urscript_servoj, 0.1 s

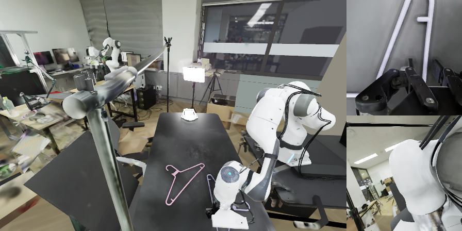R joints 27 51 11 -97 -14 146 136, 527 400 12, 0 2 -100, 100 -1 0, 35. Camera 722 781 817, 6 -87 -48, -100 -6 0
servoj([0.4645, 0.8814, 0.1951, -1.6897, -0.2510, 2.5525, 2.3691])
rq_move(155)

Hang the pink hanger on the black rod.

servoj([0.4625, 0.8756, 0.1962, -1.6953, -0.2517, 2.5529, 2.3656])
rq_move(153)
